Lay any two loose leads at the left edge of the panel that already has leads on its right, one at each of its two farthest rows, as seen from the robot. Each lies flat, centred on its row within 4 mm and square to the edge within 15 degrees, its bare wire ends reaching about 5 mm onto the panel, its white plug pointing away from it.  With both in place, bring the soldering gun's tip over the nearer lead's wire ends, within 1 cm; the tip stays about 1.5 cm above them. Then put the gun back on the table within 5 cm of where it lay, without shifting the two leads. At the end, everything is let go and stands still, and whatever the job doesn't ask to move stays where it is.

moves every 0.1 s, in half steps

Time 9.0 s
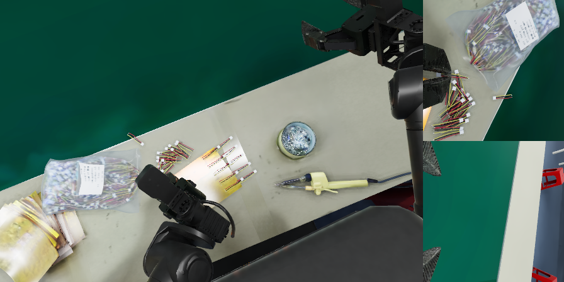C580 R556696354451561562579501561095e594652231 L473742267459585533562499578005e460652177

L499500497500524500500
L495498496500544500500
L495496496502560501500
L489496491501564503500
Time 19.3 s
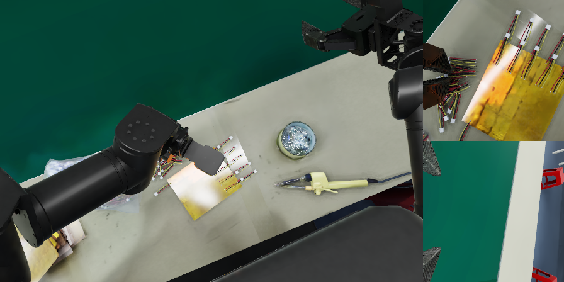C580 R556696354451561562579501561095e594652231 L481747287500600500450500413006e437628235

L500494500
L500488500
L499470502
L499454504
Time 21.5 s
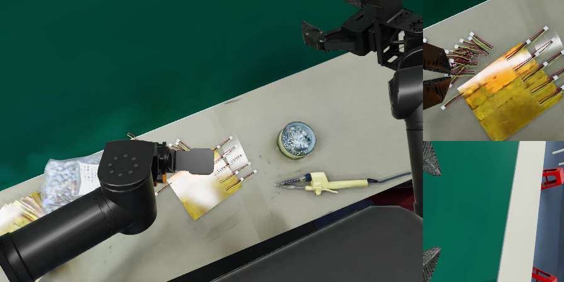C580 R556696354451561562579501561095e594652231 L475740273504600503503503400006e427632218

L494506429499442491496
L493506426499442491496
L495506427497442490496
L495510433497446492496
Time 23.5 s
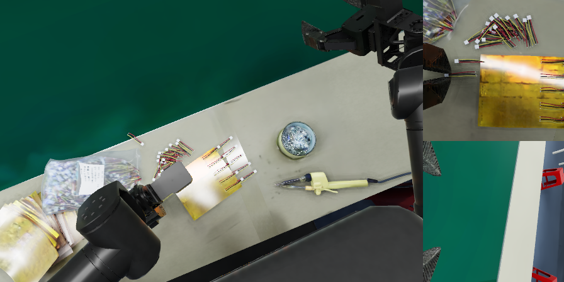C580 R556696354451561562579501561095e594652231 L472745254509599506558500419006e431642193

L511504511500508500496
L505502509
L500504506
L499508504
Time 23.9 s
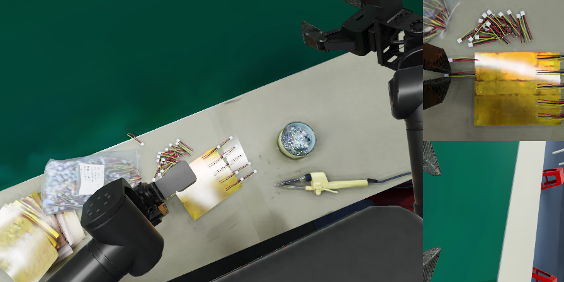C580 R556696354451561562579501561095e594652231 L474746255509599506556500417006e432642195

L497508503
L499506502
hold
hold
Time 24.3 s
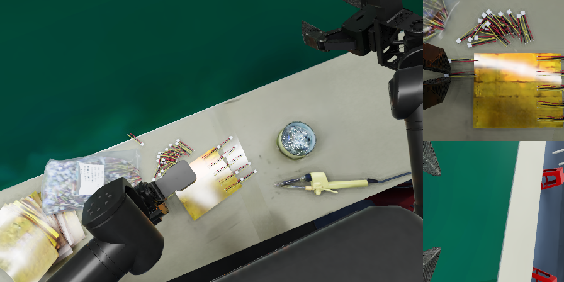C580 R556696354451561562579501561095e594652231 L473747255509599506556500417006e432643195

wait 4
L500500500500500500514
L500500500500500500507
L500500500500500500505
hold
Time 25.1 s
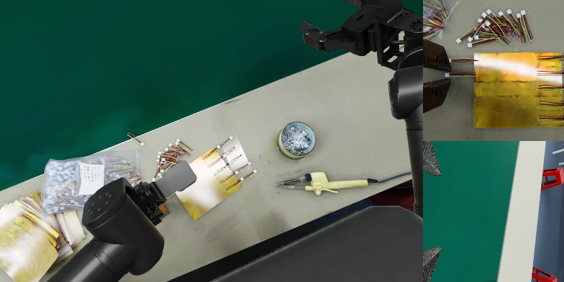C580 R556696354451561562579501561095e594652231 L473747255509599506556500417012e432643195

hold
hold
L500494500
L500490500
L498472499
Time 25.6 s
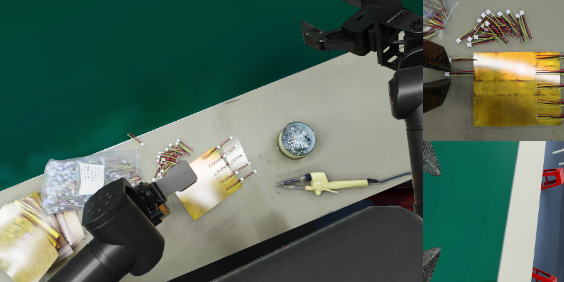C580 R556696354451561562579501561095e594652231 L474746255509599506556500417012e432642195

L496458500
L498470506
L499490504
hold
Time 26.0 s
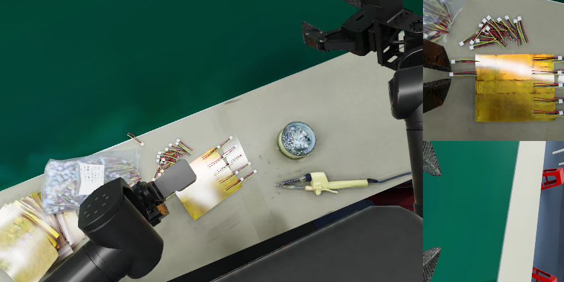C580 R556696354451561562579501561095e594652231 L474741255509599506556500417012e430641195

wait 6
L494502510499496504500
L490508520498490506500
L492514525499490504500
L493516519497492503500
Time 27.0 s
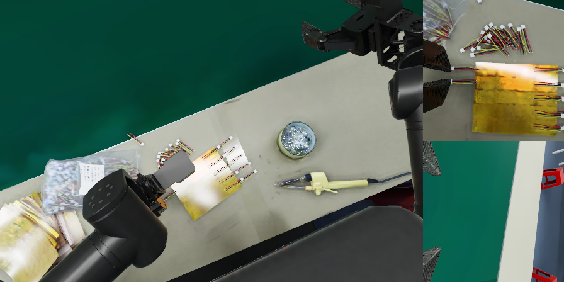C580 R556696354451561562579501561095e594652231 L472743258506600505560500420012e433643198

L492514514497494503500
L495512513499494502500
L496512509499494502500
L499508504
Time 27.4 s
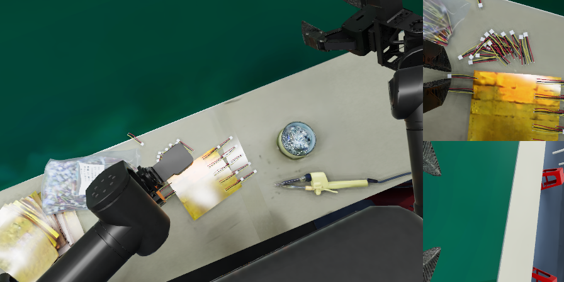C580 R556696354451561562579501561095e594652231 L470745261504600504563501422012e435644200

L502510501
L500512500
L503510499
L503508499
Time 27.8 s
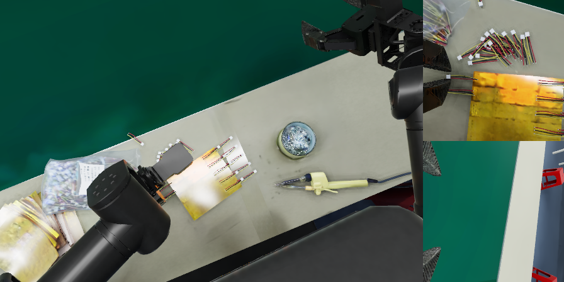C580 R556696354451561562579501561095e594652231 L470747261503600504563501423012e436644201

L504504500
L503502499
hold
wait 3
L503502499500500500488
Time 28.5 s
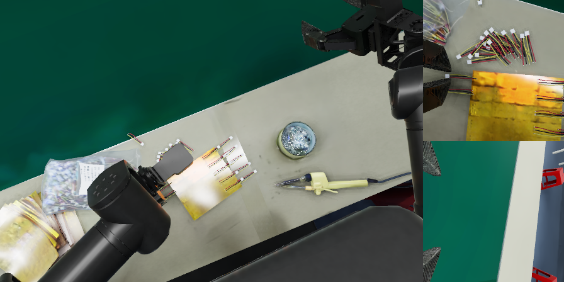C580 R556696354451561562579501561095e594652231 L470747261504600504563501423010e436644200

L503502499500500500488
L500500500500500500494
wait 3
L496500499
L493498497
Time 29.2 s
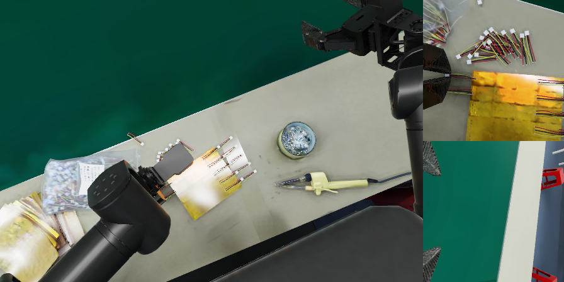C580 R556696354451561562579501561095e594652231 L470747260504600504563501423005e436644200

L495498496
hold
hold
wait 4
L498500499500496500496
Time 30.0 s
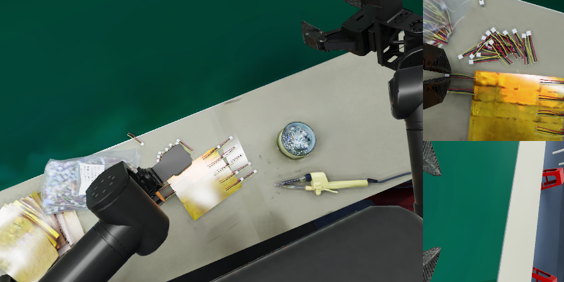C580 R556696354451561562579501561095e594652231 L470747260504600504564501423005e436644200

L497500501500492500496
L500500500500494500496
hold
hold
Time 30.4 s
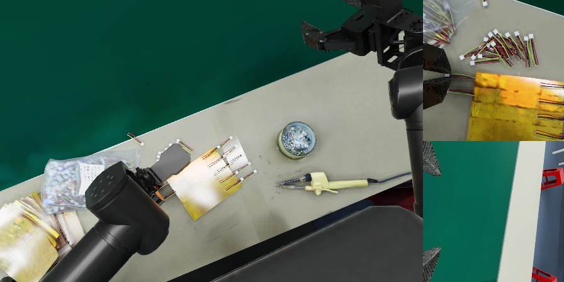C580 R556696354451561562579501561095e594652231 L470747260503600504566501425005e436645199

hold
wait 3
L500502500500500500514
L500500500500500500508
L500500500500500500505
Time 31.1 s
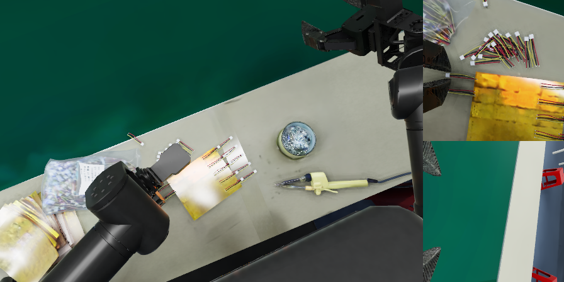C580 R556696354451561562579501561095e594652231 L469747260503600504566501425012e437645199

hold
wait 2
L500496500
L500490500
L499472502
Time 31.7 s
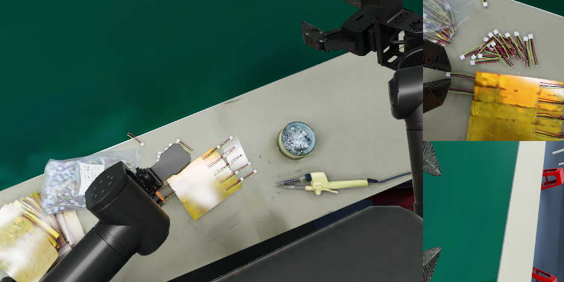C580 R556696354451561562579501561095e594652231 L470746260503600504566500425012e436645199

L499458502
L500472506
L499492504
hold
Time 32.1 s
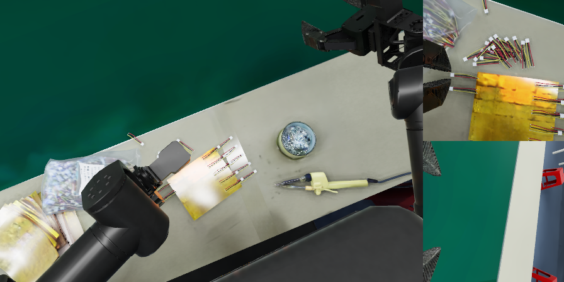C580 R556696354451561562579501561095e594652230 L470742260503600504566501425012e434644199

hold
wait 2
R506506481499494497460 L488494497
R514512460498488495460 L479488494501500496500
R529528423496476490460e586472459 L459478490504500495500
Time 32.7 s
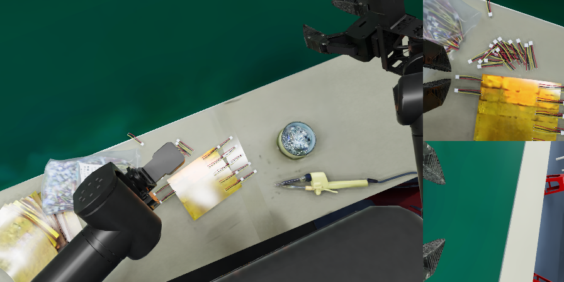C580 R557697349448562559575500566069e599650227 L466740259505600505566500425012e431642197

R538538395493468484468e609456449 L444472484507500494500
R553548379491464479485 L439468480507500494500
R546546376490462481494 L435468478505498493500
R549546378492464482500 L437468479506498491500
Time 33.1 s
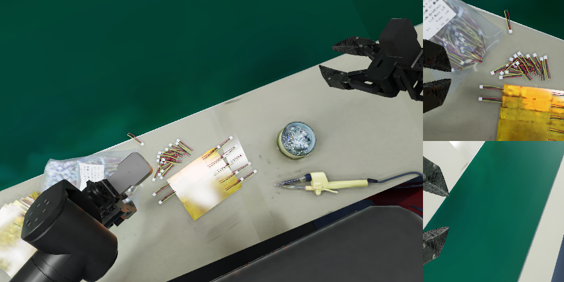C580 R565704326442570541555496584046e617640217 L455733256511599509566500425012e421633187

R547546377492464482500 L433468479507500494500
R550548376490466481500 L440472478506500496500
R549546378490466481500 L445474480504500495500
R549544378490464483500 L463482485
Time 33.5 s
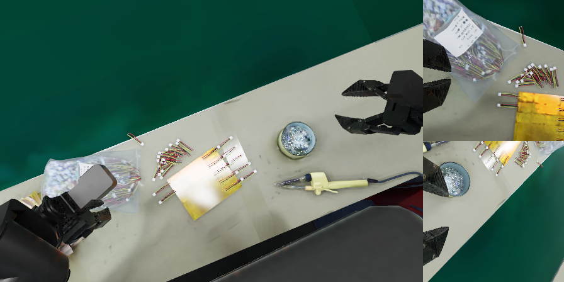C580 R573712302442578523530495595046e628629209 L443727252514598513566500425012e413624178

R547544377490464483500 L471488491503498499500
R549544378492466482500 L493496495
R546544376492466484500 L494500498
R540554385491468485500
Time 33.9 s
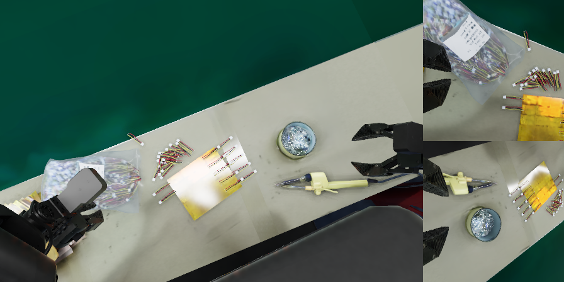C580 R580719281447585507508496600046e634620205 L441726251515598514566500425012e412621176

R534560395491472485500
R515568424493482491500
R498574452497492497500
R491556479
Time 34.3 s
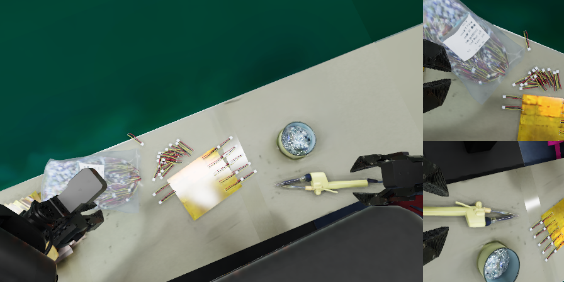C580 R584733266453588497494500600046e636619206 L441726251515598514566500425012e412621176

R490536492
R494516500
R498506499
hold
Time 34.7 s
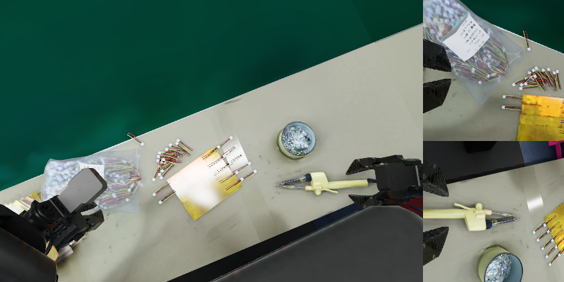C580 R583737264453588497494500600046e634621207 L441726251515598514566500425012e412621176

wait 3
R495514502
R494524504
R494518504
R497516503
